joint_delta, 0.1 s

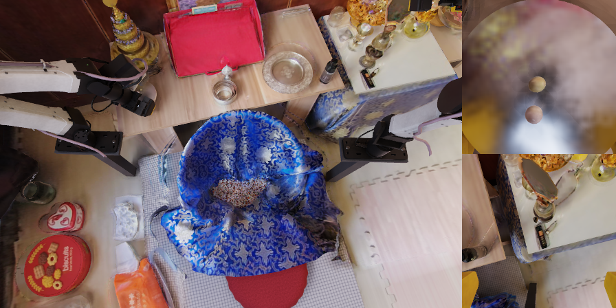R joints -12 77 97 -83 -5 -10, 278 -510 305, 46 0 -89, 0 -100 0, 94. L joints -52 66 26 -35 -9 -25, 144 322 23, 29 -11 -95, -44 -90 -2, 93. Camera -298 -14 816, 32 1 -95, 3 -100 0

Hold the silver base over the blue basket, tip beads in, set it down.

L487462578423499499494
